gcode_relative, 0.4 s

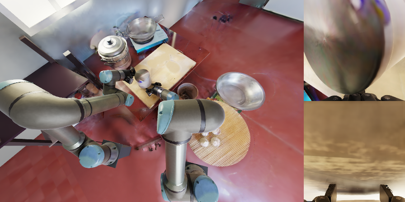R 577 129 219, 46 71 -52, -84 54 0, 60. L 640 251 291, 64 -27 -72, -61 40 -69, 0. Camera 158 -78 1029, 34 17 -93, 22 -97 -10

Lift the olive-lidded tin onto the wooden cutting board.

T1 G91 G1 X-2.2 Y-3.6 Z0.4 A0.0 B0.0 C0.0 S59.6
T2 G91 G1 X0.7 Y-0.5 Z0.4 A0.0 B-0.2 C-0.1 S0.1
